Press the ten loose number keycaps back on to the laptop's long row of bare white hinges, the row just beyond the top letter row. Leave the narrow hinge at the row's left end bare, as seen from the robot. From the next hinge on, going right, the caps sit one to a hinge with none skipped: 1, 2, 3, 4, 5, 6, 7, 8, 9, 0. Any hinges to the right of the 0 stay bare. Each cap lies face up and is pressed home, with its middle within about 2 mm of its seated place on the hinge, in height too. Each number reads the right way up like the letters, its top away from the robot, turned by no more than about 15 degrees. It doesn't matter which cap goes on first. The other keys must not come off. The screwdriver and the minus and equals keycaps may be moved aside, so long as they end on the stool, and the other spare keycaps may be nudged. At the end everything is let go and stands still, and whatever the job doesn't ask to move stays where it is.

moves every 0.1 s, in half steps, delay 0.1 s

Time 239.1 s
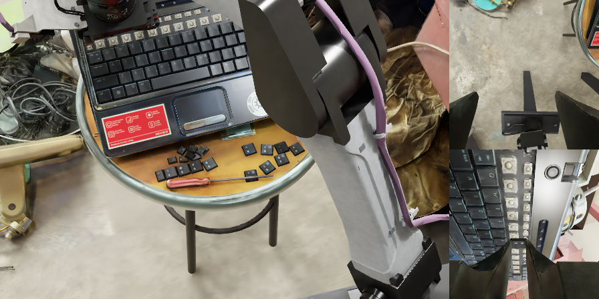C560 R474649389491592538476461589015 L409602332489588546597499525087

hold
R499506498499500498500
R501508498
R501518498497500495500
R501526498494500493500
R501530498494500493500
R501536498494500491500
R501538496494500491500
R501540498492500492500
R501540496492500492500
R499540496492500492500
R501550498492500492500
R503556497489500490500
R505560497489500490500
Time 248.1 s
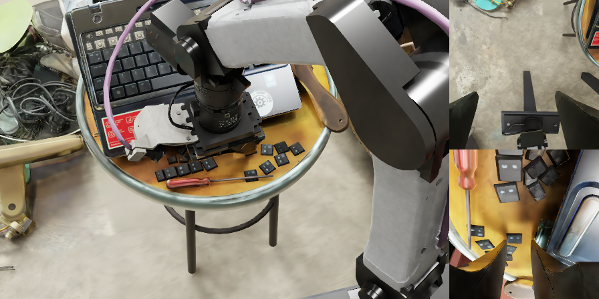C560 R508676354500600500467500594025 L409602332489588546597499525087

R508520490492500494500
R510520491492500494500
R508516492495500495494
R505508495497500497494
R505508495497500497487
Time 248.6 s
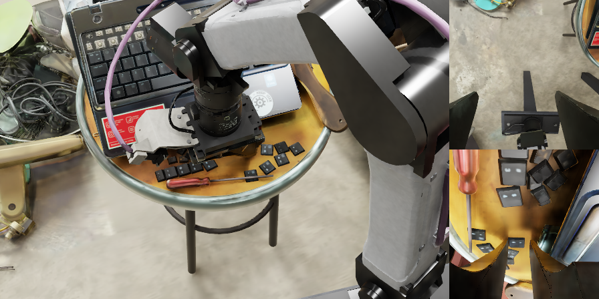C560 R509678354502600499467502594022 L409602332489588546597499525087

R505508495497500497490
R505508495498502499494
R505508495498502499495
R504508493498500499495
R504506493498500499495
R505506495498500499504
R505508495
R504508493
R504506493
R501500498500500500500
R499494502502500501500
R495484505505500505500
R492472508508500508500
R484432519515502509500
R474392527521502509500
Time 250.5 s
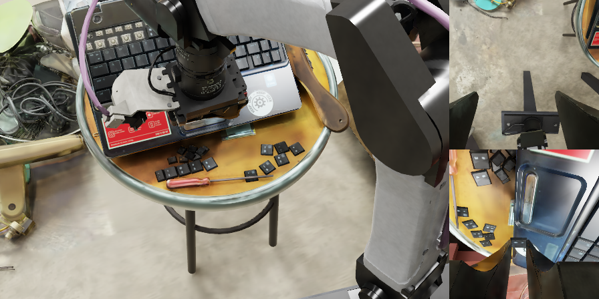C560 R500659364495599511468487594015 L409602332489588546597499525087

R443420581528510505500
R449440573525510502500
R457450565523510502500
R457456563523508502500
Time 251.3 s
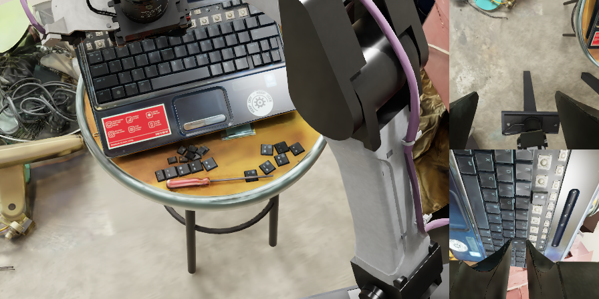C560 R484648384493595530473469591015 L409602332489588546597499525087

R487484520513504501500
R486490518511504503500
R484494519511504503500
R486496516511504503500
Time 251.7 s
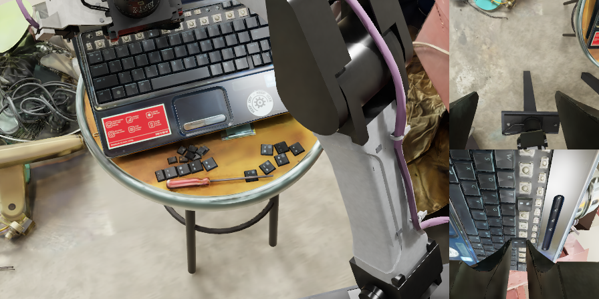C560 R482649388493594533474467591015 L409602332489588546597499525087

R486496516511504503500
R490492511511504501500
R495498505506504500500
R497502503506504500500
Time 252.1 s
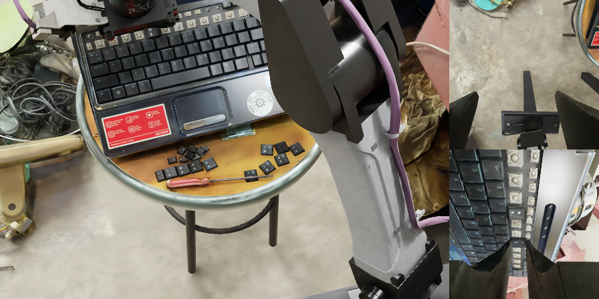C560 R480650390492593535474464590015 L409602332489588546597499525087

R498506501506504500500
R501504498504504499500
R505502495
R505498495
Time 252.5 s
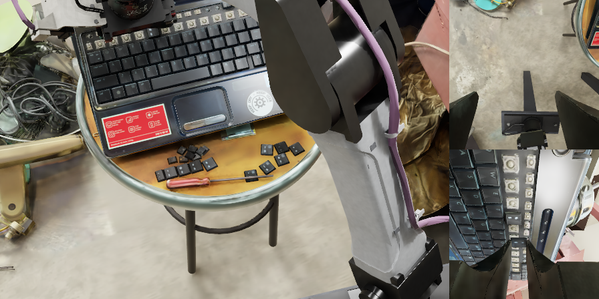C560 R479651390491593537475462589015 L409602332489588546597499525087

R503498495
R503498495
R503496497
R504496499
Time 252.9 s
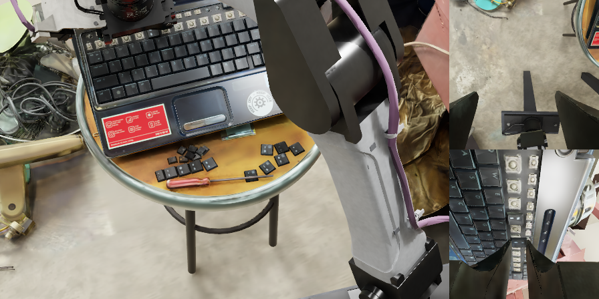C560 R480651390492593537475462589015 L409602332489588546597499525087

R502494499
R500492500
R498492501
R498492501
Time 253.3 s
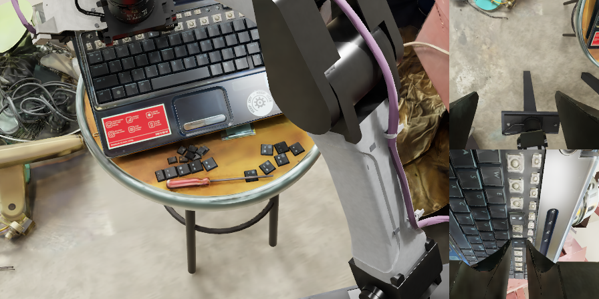C560 R480651390493593537476462589015 L409602332489588546597499525087

R500492500
R500492500
R500494500
R500492500
R500492500
R500492500
R500492500
R500494500
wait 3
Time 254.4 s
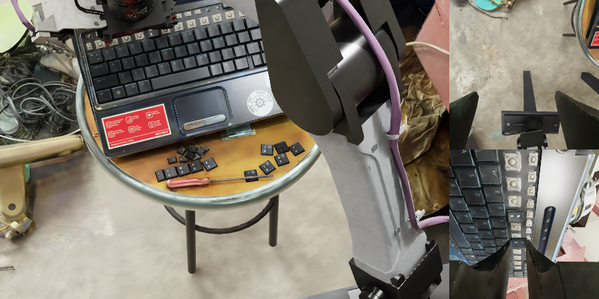C560 R480651390493592538476462589015 L409602332489588546597499525087

hold
R500508500498500499500
R500516500
R500522500495500495500
R500530500494500493500
R500530500495500495500
R500530500495500495500
R500530500494500493500
R500532500494500493500
R502540499492500494500
R502544499492500494500
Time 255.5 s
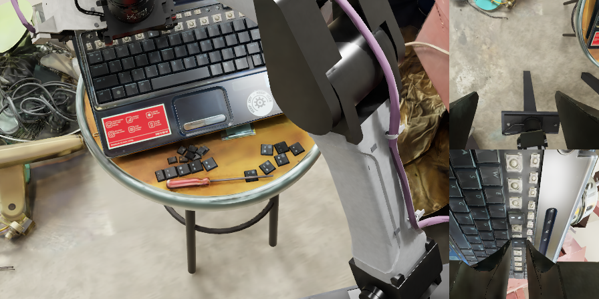C560 R480652390493593537476462589015 L409602332489588546597499525087

R502538499495500495500
R506538500495502495500
R508540498492502494500
R510544497492502494500
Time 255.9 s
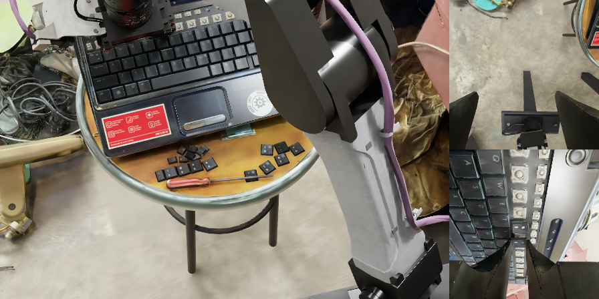C560 R479654390494593536475463590015 L409602332489588546597499525087

R510548497490502494500
R509548496490500494500
R509546494490500494500
R509544494490500492500
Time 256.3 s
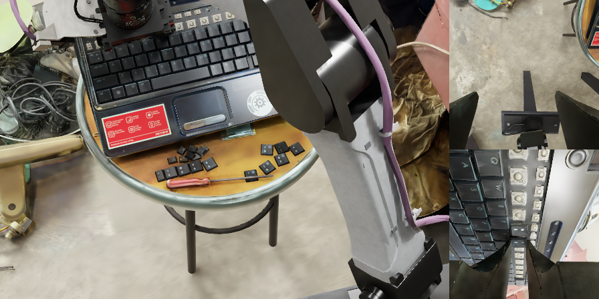C560 R479655390494593537475463589015 L409602332489588546597499525087

R510538491490500492500
R510538491490500494500
R511538493490500494500
R511538493490500492500
R510538491490500494500
R505520497495500497517
R502502499500500500517
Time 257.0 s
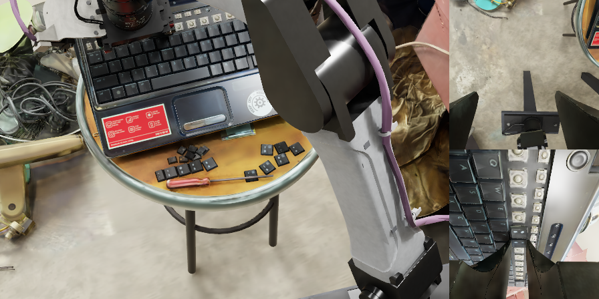C560 R479655390494593537475463589017 L409602332489588546597499525087

R502502499500500500512
R497500505
R498486507503500503500
R498474507506500507500
R496446509511500512500
R496420509515498517500
R516422483508504514500
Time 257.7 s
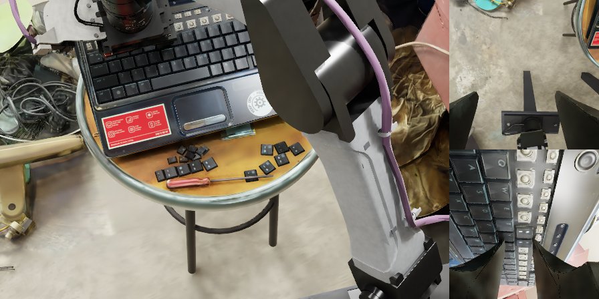C560 R479653389493592538476462589031 L409602332489588546597499525087

R536440457499508511500
R548468440489512507500
R555496434485516504500
R557508433483516505500
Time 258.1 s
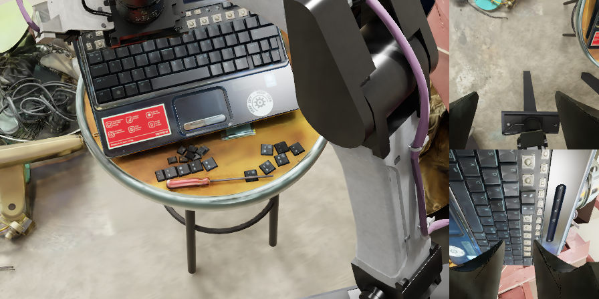C560 R484647383492592537479462590031 L409602332489588546597499525087

R559510433481518505500
R557512435481518505500
R558514439481520507500
R560520439481520505500
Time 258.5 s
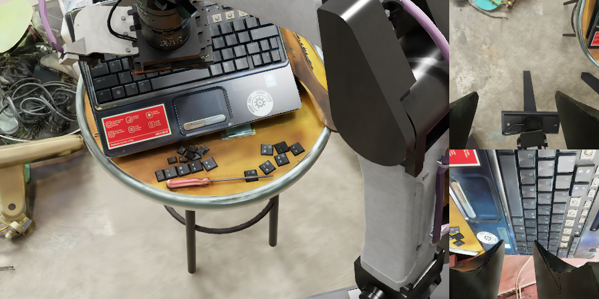C560 R494650372496596529485471595031 L409602332489588546597499525087

R560526439481518505492
R559532441481518505492
R556534444481518505494
R549542452481518507500
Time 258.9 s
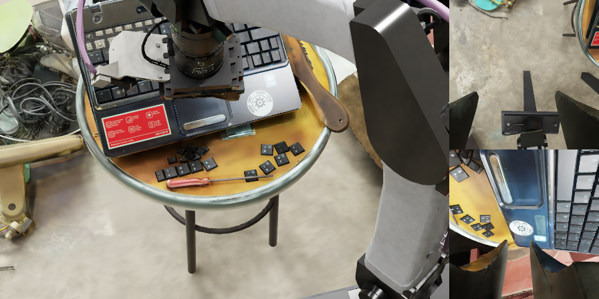C560 R504656362499598518493482598024 L409602332489588546597499525087

R543546458484518508500
R536544464485516506500
R527534470487514505500
R514530484489512507500
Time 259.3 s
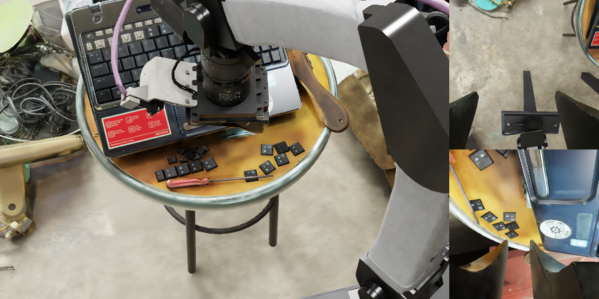C560 R512664355501600509500491600023 L409602332489588546597499525087

R508528492492512508500
R505528495493510506500
R507530494490508503500
R507526494490508503500
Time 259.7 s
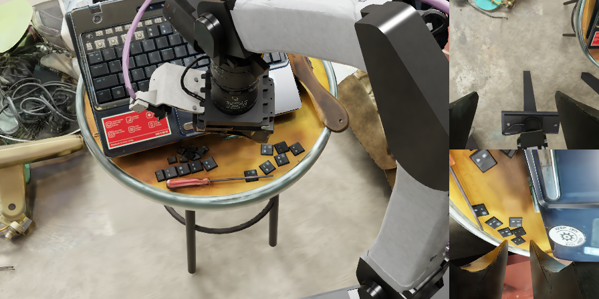C560 R513668354499600507505493600023 L409602332489588546597499525087

R505526497492506502500
R502524499494506502500
R501526502494504502500
R502522501494504502500
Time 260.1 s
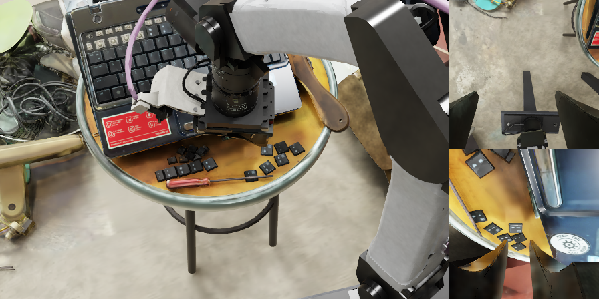C560 R513671354498600506506495600023 L409602332489588546597499525087

R502518501494504502500
R502514501496504501500
R502514501
R502510501
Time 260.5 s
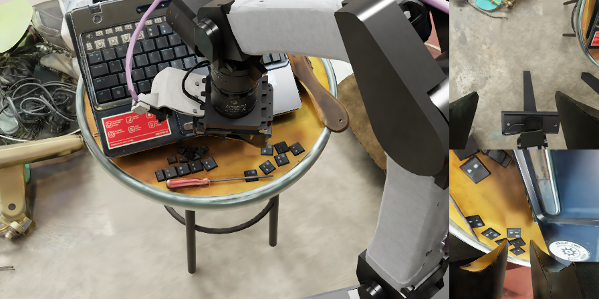C560 R513672355498600505506495600023 L409602332489588546597499525087

R504510499
R504510499
R504510499
R504508499
R503506497
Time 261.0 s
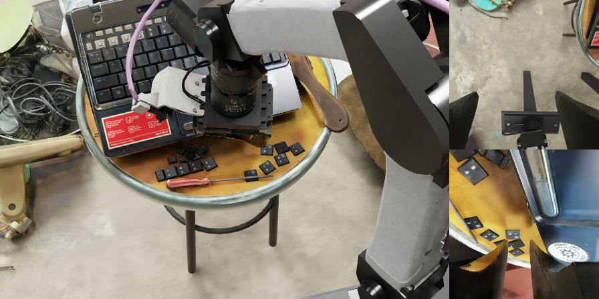C560 R513673355498600505507495600023 L409602332489588546597499525087

R499504498
hold
hold
hold
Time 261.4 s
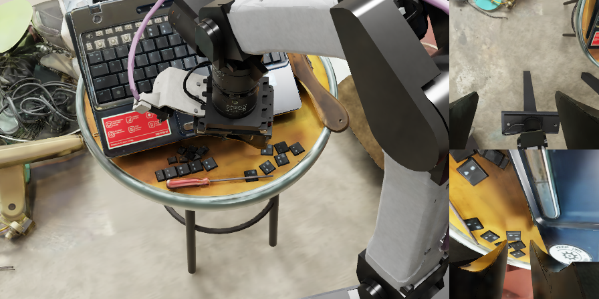C560 R513674355498600504508496600023 L409602332489588546597499525087

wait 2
R503508497497500497500
R505514495495500495500
R505518495493500496500
R505512497495500497500
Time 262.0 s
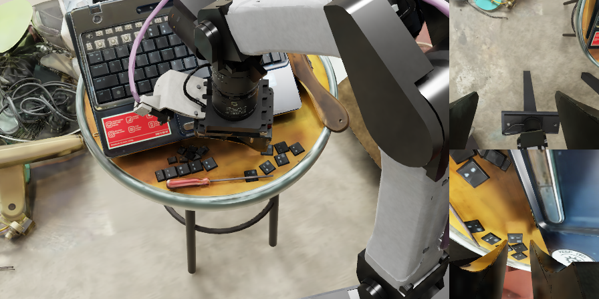C560 R514675354499600502508498600023 L409602332489588546597499525087

R503510497495500497500
R503512495495498497500
R503512495495498497500
R501508498
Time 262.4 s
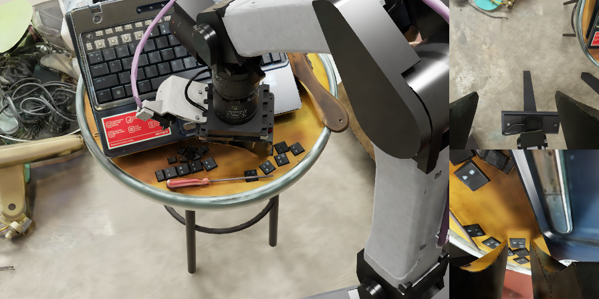C560 R514677354501600499509501600023 L409602332489588546597499525087

R501506498
R501506498
R501506498
R501506498
R501506498
R501506498
R501506498
R501506498
R501506498
R501506498
R501506498
R501506498497498497500
R501506498
R501506498497498497487
R501506498497498497487
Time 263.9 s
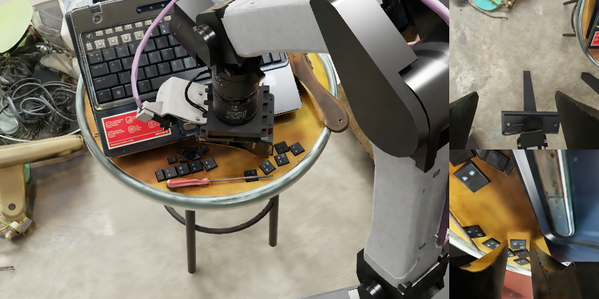C560 R515678354502600498509501600021 L409602332489588546597499525087

R501506496498498499492
R501506496498498499495
R501506496498498499495
R501506496498498499495
R501506496498498499504
R501506496
R501506496
R501506496
R500500500500500500500
R499494502502500501500
R495482505505500505500
R492472510510500506500
R489432520516494506500
R483392529520488507500
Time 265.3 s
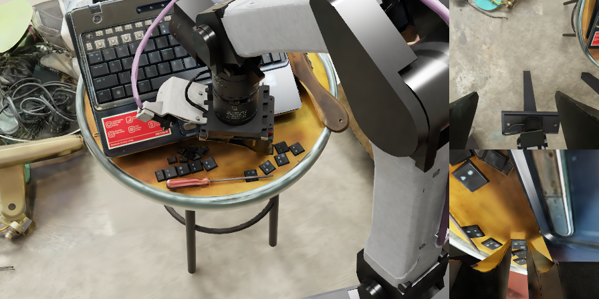C560 R515677353502600498509501600015 L409602332489588546597499525087

R469366562531482508500
R455362595542476510500
R455376605541472506500
R459386604539470500500
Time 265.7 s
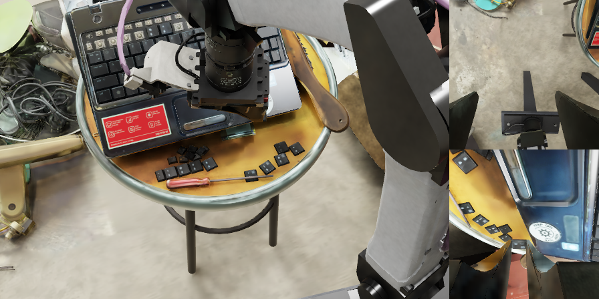C560 R510660363497599510502490599015 L409602332489588546597499525087

R460404599535472499500
R464426592530474496500
R471440580525476493500
R473448579525478493500
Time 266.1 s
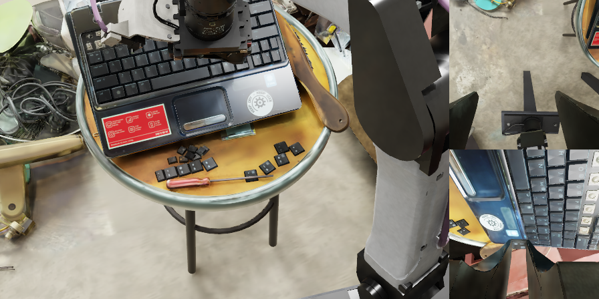C560 R503650377495597523491477597015 L409602332489588546597499525087

R475454577524480496500
R476460573522482496500
R480462565522484496500
R488464549518488497500
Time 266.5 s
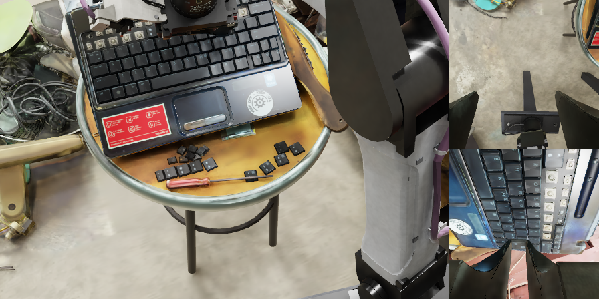C560 R499649385494596528483472594015 L409602332489588546597499525087

R492474539518490499500
R491480537518492499500
R496488532516492498500
R502496524511494495500
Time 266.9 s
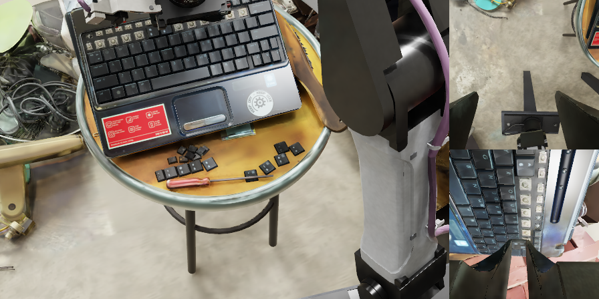C560 R497648391491594534479465591015 L409602332489588546597499525087

R503500520509494496500
R506500515507496494500
R509504510505496495500
R508506508505498495500
